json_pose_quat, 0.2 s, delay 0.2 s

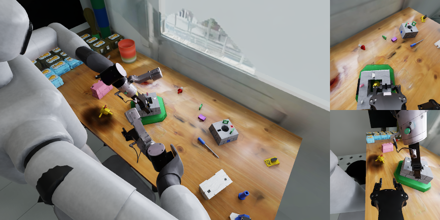R 247 -46 82, 16 89 -42, 98 -18 0, 42. L 389 -18 76, 40 -28 -87, -56 -83 1, 32. Camera 49 -447 735, 45 43 -78, 69 -73 0
{"right": {"position": [0.247, -0.046, 0.082], "rotation": [0.348, -0.646, -0.539, -0.413], "gripper": 0.042}, "left": {"position": [0.389, -0.018, 0.076], "rotation": [0.080, 0.925, -0.282, 0.242], "gripper": 0.032}}

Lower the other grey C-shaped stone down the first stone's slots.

{"left": {"position": [0.389, -0.019, 0.066], "gripper": 0.000}}
